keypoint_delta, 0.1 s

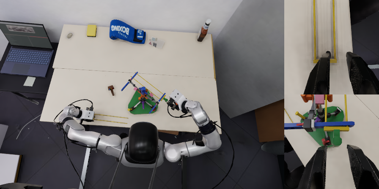R 161 837 259, -53 73 43, 64 1 77, 27. L -298 1026 198, 50 86 -7, -13 -1 -99, 21. Camera 1079, 1 94 33, 100 -1 0

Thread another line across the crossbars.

R500500500497500496503500503 L497499501492504508489504499
